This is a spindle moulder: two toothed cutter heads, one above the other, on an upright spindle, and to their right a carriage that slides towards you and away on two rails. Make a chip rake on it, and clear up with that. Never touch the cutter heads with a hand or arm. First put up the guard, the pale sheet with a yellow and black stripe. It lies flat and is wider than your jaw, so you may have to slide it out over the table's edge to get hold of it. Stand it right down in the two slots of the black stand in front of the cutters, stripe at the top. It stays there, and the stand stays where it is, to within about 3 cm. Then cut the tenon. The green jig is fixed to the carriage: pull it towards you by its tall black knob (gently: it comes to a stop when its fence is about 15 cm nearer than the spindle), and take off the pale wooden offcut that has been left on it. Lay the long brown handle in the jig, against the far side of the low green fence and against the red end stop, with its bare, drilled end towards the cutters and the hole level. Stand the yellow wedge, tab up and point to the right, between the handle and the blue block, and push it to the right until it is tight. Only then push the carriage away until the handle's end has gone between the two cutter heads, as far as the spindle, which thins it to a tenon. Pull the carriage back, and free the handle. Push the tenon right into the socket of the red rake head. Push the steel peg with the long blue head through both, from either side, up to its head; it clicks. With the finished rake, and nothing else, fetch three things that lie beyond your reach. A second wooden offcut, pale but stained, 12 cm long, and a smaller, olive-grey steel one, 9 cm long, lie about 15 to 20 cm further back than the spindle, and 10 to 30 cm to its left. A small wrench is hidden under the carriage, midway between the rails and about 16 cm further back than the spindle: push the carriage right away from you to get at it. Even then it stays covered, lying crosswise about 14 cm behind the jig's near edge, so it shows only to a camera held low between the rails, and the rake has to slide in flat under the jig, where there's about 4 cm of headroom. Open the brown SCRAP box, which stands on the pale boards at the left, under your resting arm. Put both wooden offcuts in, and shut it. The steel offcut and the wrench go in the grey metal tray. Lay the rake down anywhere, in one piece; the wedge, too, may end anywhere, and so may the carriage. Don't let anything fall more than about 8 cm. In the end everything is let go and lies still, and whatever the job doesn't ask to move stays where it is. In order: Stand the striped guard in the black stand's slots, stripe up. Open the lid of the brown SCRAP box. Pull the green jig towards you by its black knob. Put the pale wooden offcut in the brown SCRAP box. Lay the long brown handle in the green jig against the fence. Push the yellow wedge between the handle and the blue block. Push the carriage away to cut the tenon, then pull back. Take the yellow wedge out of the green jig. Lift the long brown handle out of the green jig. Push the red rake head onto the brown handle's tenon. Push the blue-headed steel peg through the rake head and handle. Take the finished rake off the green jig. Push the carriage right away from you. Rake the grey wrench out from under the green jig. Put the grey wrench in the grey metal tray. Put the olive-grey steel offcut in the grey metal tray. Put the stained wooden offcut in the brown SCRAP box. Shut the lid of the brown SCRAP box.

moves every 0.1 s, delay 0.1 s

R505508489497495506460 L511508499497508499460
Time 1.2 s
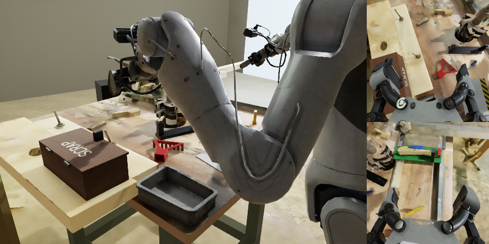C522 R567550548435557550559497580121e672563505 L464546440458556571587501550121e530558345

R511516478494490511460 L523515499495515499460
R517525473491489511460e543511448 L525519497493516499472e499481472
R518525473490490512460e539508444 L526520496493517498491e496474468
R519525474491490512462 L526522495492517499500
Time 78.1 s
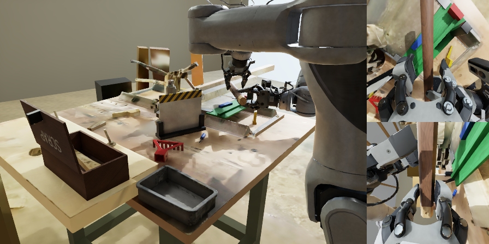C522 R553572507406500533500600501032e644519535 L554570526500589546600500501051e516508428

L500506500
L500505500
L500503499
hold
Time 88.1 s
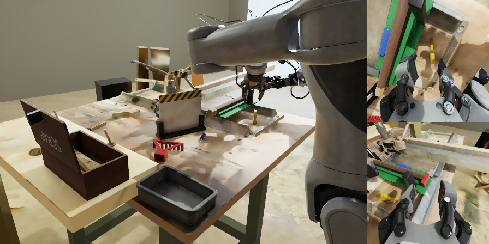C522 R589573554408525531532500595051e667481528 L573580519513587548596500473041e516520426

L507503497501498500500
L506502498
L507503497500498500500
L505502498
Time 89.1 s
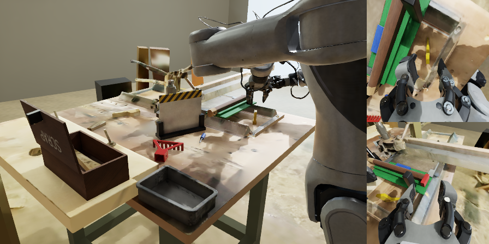C522 R589573554408525531532500595051e667481528 L576583518512586550597500477040e517522427

L499526498
L501517498
L501514501
L500518499
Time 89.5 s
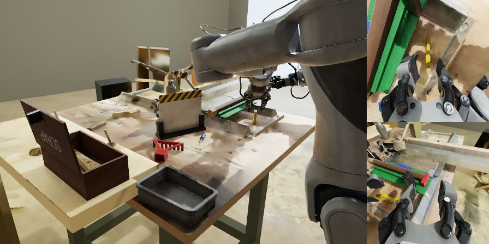C522 R589573554408525531532500595051e667481528 L576592518512586549597500477036e519526426

L500518500
L500511500499500500464
L500504499499500500464
L500500500500500500478
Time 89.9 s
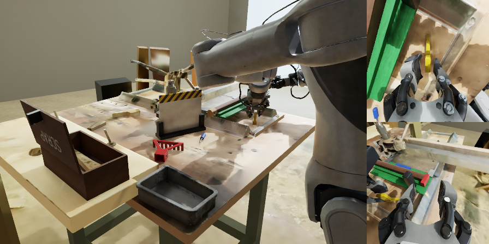C522 R589573554408525531532500595051e667481528 L575596518511587549597500477010e519528426

L500500500500500500491
L500500500500500500491
L500500500500500500491
L501482500
L501465499
L501454502e494486500
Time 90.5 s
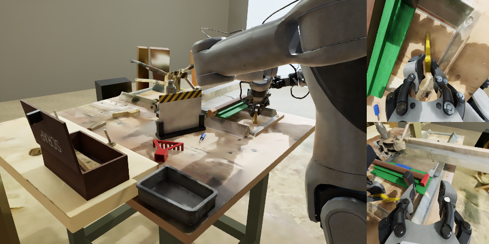C522 R589573554408525531532500595051e667481528 L576590517512587548597500476010e519526426

L500454501e495487500
L500472502
L499489502
hold
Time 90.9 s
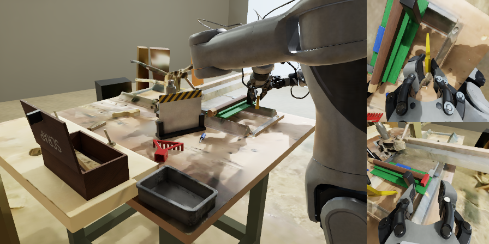C522 R589573554408525531532500595051e667481528 L576579517512587549597500476010e516522426

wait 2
L486494496500508500491
L473489491500516500491
L475491496501508500491
L477491495501508500491
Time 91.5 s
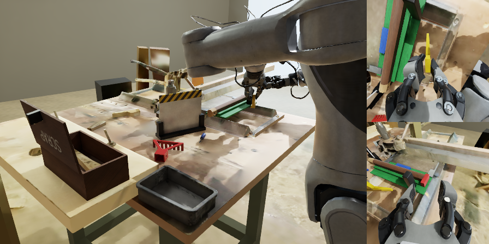C522 R589573554408525531532500595051e667481528 L569576515518587547593500464010e512520421

L476488491500516500491
L476490496500509500491
R494502490500507500500 L475492501501507500491
R489503481500514500500 L471493500500512500491
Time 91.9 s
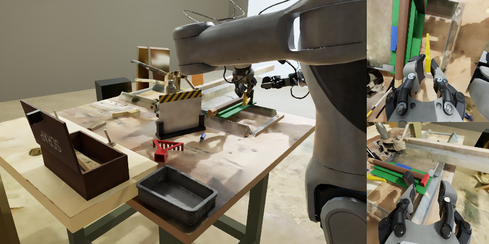C522 R589573555410525536537497593051e668482528 L562573512527587542584500446010e507518416

R489503477497510501500 L471494503500507500491
R490502480497509501500 L473497508501505500491e499502498
R490502482498512500500 L471499510501507500491e502503502
R489503478497511501500 L468500512500505500491
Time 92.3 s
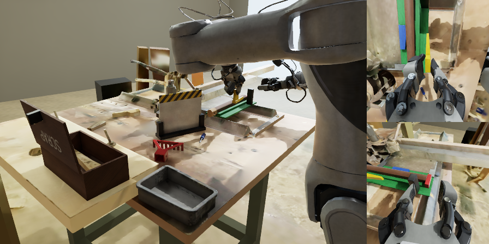C522 R585574548418526551552498585051e671488530 L550572514532586539577500436010e506516415

R490503481498510501500e514536504 L469501513500505500491
R491504485498509501500e510536504 L470501515500506500491
R492505488497508502500 L471501515500504500491
R494504490498506501500 L479500512500502500491
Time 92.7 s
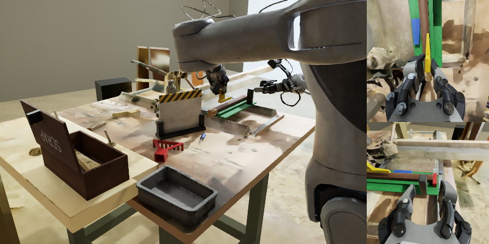C522 R581574543425526561563499577051e673499531 L538573519535587536571500430010e508516418

R492506497 L490500506
R489507503 L498499503
R489507507e481500505
R494504504e485498504
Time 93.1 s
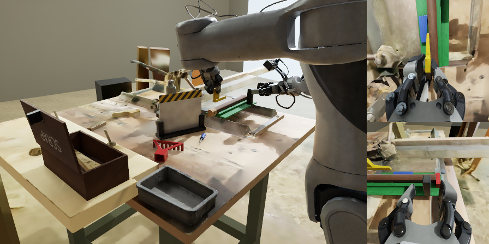C522 R577577543427527563566501575051e670503533 L535573521535587535571500429010e509515420

R494502502
R495503504
R495503504
R496503503
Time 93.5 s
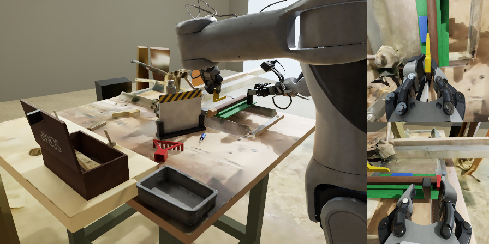C522 R575578545427526563565500576051e666503534 L535573521535587535571500429010e509515420

R496503503
R495503503e487497502
R495503503e486497502
R496501501
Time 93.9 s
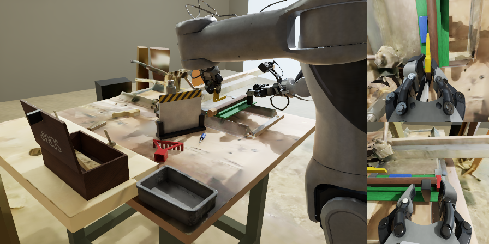C522 R574579546427527563565500576051e663503535 L535573521535587535571500429010e509515420

hold
hold
R500500500500500500460
R500500500500500500460
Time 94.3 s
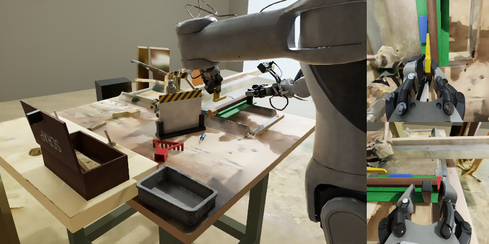C522 R573579546427527563565500576038e662502535 L535573521535587535571500429010e509515420

R500500500500500500462
R500500500500500500480
R500500501500500500481
R500500501500500500481
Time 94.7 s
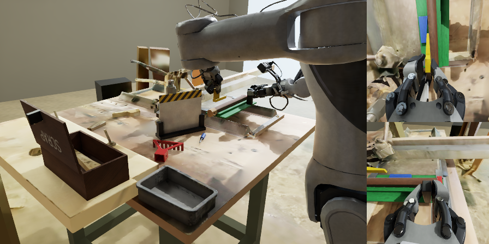C522 R573579546427527563565500576020e662502535 L535573521535587535571500429010e510516420

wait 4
L500508500
L500515500500501499491
L500520498
L500521498
L501521499
